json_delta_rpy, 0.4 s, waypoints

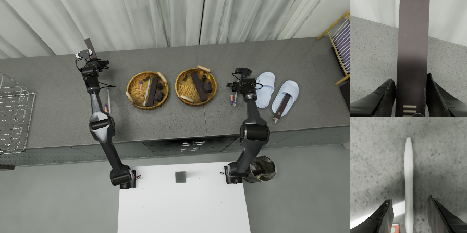R 450 -361 40, 38 -11 -92, -28 -96 0, 33. L 618 433 131, 73 22 -65, 29 -96 1, 27. Camera -43 -8 1017, 33 2 -94, -5 -100 -3

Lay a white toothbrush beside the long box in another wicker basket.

{"right": {"position": {"x": 2.1, "y": -0.2, "z": -19.4}, "rotation": {"roll": 0.0, "pitch": 0.0, "yaw": -0.5}, "grip": 0.32}, "left": {"position": {"x": 0.0, "y": 0.0, "z": -0.1}, "grip": 0.25}}
